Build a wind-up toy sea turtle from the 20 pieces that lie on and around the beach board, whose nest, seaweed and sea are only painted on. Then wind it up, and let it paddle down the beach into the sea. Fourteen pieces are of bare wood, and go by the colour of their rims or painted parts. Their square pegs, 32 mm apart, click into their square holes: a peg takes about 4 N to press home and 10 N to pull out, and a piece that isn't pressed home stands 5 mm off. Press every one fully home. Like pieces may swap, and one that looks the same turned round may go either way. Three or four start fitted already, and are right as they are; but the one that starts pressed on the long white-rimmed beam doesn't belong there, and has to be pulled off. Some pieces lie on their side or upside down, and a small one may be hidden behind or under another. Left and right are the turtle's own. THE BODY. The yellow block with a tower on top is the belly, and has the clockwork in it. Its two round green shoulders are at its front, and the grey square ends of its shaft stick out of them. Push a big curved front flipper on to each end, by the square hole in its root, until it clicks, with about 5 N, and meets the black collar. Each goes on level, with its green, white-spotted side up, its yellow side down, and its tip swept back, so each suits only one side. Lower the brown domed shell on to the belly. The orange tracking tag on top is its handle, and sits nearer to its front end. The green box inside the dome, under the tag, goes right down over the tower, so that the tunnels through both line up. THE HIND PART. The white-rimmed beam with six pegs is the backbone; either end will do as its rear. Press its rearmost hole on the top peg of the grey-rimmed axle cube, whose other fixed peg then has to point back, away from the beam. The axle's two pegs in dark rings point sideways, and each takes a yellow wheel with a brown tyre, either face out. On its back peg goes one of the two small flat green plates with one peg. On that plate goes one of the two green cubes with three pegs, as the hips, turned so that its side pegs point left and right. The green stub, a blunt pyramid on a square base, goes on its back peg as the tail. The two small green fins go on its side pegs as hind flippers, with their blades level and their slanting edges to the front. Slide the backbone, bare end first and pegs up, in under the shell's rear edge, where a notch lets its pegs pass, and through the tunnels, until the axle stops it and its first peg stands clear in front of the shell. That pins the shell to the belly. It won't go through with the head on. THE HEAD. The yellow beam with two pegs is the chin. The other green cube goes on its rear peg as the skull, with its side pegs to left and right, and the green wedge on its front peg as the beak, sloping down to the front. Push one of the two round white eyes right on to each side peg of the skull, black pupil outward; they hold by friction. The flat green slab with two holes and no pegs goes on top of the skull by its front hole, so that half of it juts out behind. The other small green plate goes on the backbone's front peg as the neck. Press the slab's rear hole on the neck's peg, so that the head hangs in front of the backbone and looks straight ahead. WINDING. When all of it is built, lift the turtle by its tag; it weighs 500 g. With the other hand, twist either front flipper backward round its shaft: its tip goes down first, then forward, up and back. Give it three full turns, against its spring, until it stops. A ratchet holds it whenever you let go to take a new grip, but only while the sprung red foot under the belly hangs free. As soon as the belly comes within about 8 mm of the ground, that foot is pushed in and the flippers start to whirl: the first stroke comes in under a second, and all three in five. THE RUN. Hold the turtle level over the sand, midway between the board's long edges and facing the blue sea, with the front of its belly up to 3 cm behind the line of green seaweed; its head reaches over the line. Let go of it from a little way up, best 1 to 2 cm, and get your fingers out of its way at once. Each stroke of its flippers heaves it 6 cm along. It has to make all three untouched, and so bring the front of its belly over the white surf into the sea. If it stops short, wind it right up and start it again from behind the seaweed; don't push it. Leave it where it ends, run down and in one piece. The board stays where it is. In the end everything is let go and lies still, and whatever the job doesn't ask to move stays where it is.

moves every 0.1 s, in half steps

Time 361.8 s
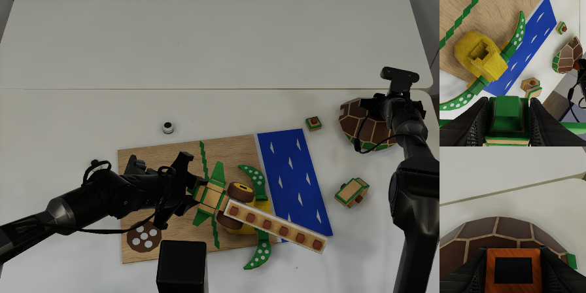C555 R602749458514570570597503476036 L493719381557569544536431563031

R500504500
hold
R500504498
R500504498
hold
R500488500 L475498517502492500490
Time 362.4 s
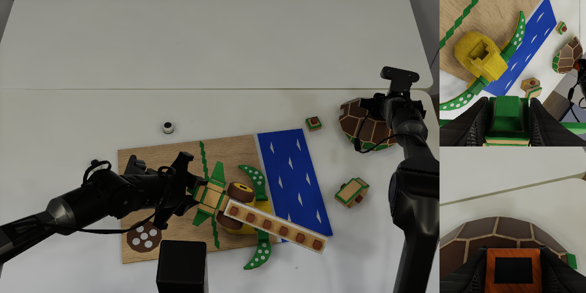C555 R602749458514571569597503476036 L493719381557569544536431563031

R498472500502500502490 L452496535502482500490
R494460498 L433496548502476500490
R490450499 L427500548502474500490
R486438499 L425502548500474500490
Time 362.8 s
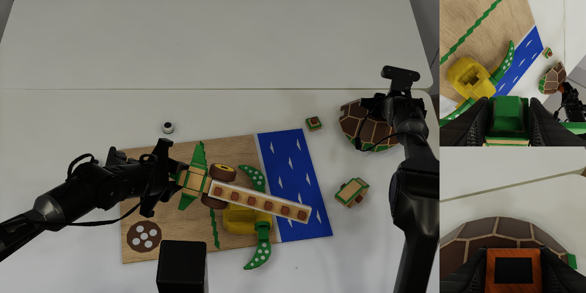C555 R602748457514573567597503476036 L483717389551568553526429566031

R469434492504498500490 L422502544500474500490
R457436480502496500490 L422500540500474500490
R444442473498494500490 L422502536500474500490
R459460478 L447504521498484500490
